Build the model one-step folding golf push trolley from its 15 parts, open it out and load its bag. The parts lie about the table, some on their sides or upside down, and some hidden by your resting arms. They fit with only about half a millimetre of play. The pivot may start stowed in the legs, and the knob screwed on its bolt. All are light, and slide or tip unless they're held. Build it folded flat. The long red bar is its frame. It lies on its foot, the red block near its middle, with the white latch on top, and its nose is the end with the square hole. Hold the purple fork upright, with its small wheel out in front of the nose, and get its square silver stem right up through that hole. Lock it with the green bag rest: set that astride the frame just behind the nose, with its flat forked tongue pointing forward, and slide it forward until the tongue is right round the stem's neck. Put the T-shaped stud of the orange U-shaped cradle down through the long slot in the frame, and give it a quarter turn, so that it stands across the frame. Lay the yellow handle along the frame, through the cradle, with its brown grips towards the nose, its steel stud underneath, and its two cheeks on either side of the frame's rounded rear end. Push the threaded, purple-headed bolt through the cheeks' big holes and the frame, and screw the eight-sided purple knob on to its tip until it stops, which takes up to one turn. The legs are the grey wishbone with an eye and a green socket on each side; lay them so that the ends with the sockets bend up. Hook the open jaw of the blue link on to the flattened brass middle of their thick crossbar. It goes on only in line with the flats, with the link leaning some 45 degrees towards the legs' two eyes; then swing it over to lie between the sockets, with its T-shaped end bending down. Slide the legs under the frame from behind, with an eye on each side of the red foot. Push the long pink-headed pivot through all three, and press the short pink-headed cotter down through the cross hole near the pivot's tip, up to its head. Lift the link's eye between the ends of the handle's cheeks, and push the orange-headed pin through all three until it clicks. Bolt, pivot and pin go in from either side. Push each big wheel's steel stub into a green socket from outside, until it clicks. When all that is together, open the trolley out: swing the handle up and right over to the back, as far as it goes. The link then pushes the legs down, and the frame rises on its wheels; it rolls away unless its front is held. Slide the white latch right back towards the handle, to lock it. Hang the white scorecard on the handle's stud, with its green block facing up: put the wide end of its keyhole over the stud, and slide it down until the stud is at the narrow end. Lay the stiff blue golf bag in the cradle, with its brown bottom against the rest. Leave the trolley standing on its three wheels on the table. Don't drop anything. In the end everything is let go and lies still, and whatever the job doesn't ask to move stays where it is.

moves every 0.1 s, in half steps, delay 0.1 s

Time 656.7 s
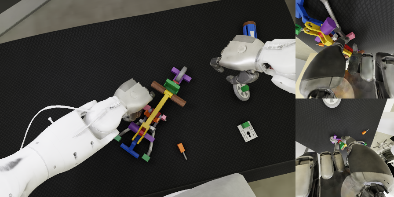C575 R557689320500600500565500424018e617589261 L498720305511599512550484585023e428627236

hold
L496476505e495486496
L489418509498498499500e479454482
L485356507e466424465
L486328497e462414451
L493342483e467426448
L498398482502502501500e480454461
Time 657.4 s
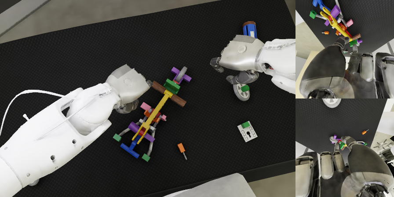C575 R557689320500600500565500424018e617589261 L496686304511599511549485586023e422615230

L498460493e493482485
L499492497
hold
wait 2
L515528493497508501500e507510515
L560598466494530504500e532538549
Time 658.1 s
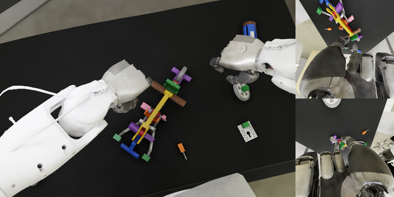C575 R557689320500600500565500424018e617589261 L497683303511599511552485584023e423614229

L611668422490556503500e559574580
L640692377485570499500e579598584
L633664360487568495500e579598565
L592600394491546495500e555570536
L537536454495518496500e523528512
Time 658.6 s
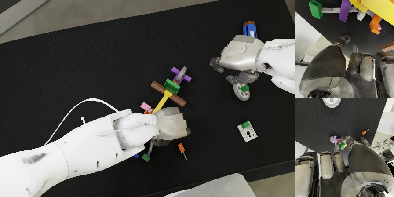C575 R557689320500600500565500424018e617589261 L526723276513599495588491547023e436630243

L507504492
hold
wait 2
L502508501
L503516499
L501520496
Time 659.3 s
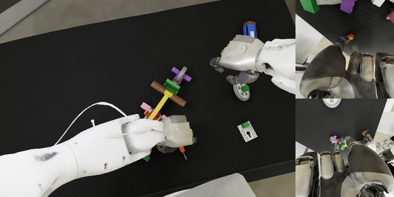C575 R557689320500600500565500424018e617589261 L527725275514599494588490546023e439634244

L501520498
L503520499
L504518499
L503518499
L503518499
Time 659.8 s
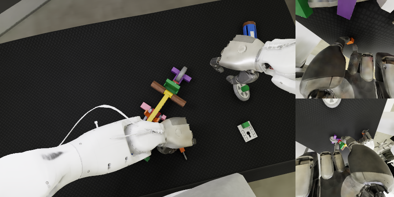C575 R557689320500600500565500424018e617589261 L528730274514599494588490546023e441637245

L503512499
hold
hold
L500500500500498500477
L500500500500498500477
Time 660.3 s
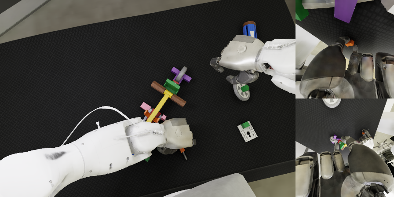C575 R557689320500600500565500424018e617589261 L528732274514599494588490546011e442638245

L498500499500500500492
L498500499500500500492
L500500500500500500492
L500488500
L500476500
L499476502
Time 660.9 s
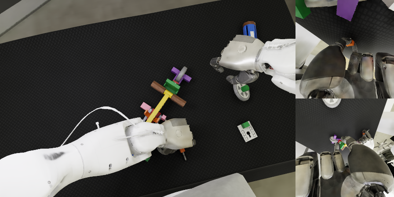C575 R557689320500600500565500424018e617589261 L528729274514599494588490546011e441636245

L499476502
L500472500
L500476500
L499488502
hold
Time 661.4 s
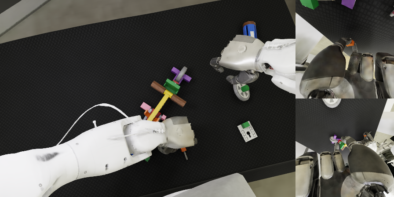C575 R557689320500600500565500424018e617589261 L528724274514599494588490546011e438632244

hold
hold
L482490502501496503492e489486494
L442464508501486511492e463456479
L407438512501476515492e438430458
L396422507503472516492e432420440
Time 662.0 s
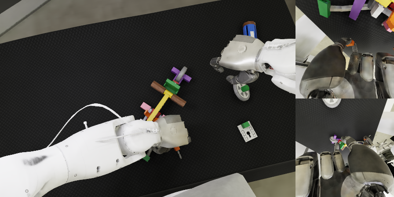C575 R557689320500600500565500424018e617589261 L517717275508600496584496554011e433626240

L412424497504474514492e439430437
L446448496502482507492e461458453
L479480499501492503492e486484480
L496498501
hold
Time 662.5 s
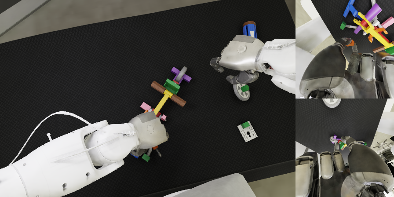C575 R557689320500600500565500424018e617589261 L505706274502600498576500565011e422614229

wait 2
L471494516501492503492e491492489
L396480551501468509492e471474456
L319458577502442511492e451460415
L279436572504428508492e445462388
L283428548504428499492e451476379
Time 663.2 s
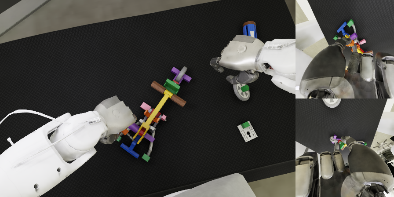C575 R557689320500600500565500424018e617589261 L470698287496600499546503589011e416609217

L325438522503438491492e464494395
L396462507503462491492e480502434
L463486502501486496492e494502475
L494496500
hold
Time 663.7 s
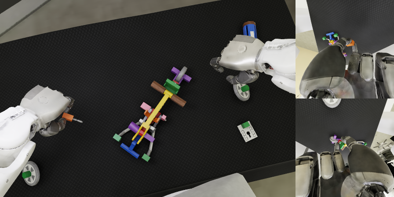C575 R557689320500600500565500424018e616589262 L446689290501600500518500598011e410607200

hold
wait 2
R484500497503490499500e492500506
R444502485508460494500e468502521
R398510465511426491500e443510537
R374522442511406491500e427518547
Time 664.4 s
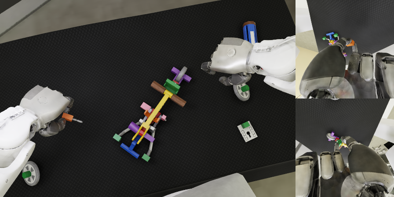C575 R545689316503600506585501447018e611590265 L446689290501600500518500598011e410607200

R378530424509404493500e424524543
R401530424506418494500e433526534
R440520448506448496500e457518521
R477508480503480499500e483506507
R497502497
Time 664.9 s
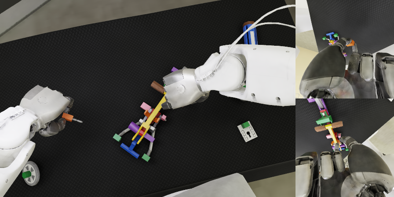C575 R523695302501599514600499504018e596595273 L446689290501600500518500598011e410607200

hold
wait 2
R492508493501494498500e492506504
R472528471501474498500e472520514
R447552444503450499500e449540525
R427568418503434499500e433560530
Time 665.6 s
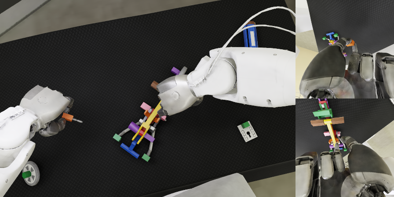C575 R517701296499599515597497524018e590600276 L446689290501600500518500598011e410607200

R419576396501426503500e423576526
R420574383500424506500e424580518
R429564387499432508500e431578510
R444548405497448509500e446564503
R466526440498468506500e466540499
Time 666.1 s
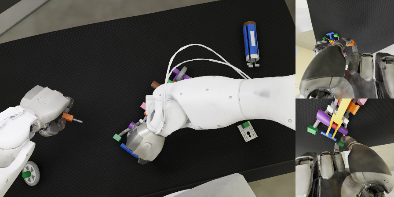C575 R498718268484598511564502577018e574616280 L446689290501600500518500598011e410607200

R487510476499488502500e487514500
R497502497
hold
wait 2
R498510499503500499500
R496518501506502496500
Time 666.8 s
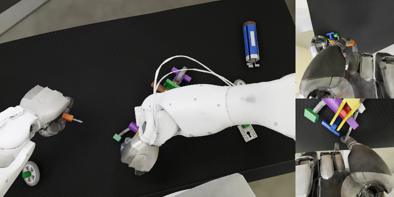C575 R496720265483598510559502580018e569620280 L446689290501600500518500598011e410607200

R496516501504502495500e465482492
R496514501503500497500e460478488
R496514501505500498500
R496516501503500497500
R497512501
